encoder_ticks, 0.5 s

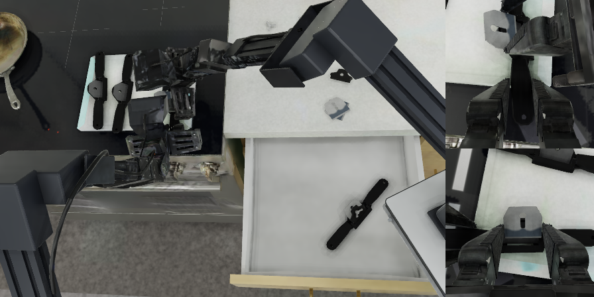R joints 29 55 -13 57 21 -98, 509 49 44, 33 53 -78, 93 -31 18, 44. L joints -30 46 25 -12 -30 8, 446 62 28, 68 -28 -68, -38 -92 0, 24. Camera 2 3 850, 39 -2 -92, -42 -90 -16
2375,2670,1898,2694,2287,937,44,1702,2577,2332,1909,1703,2143,24

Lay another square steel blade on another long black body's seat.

2370,2673,1897,2687,2306,957,40,1702,2577,2332,1909,1703,2143,12
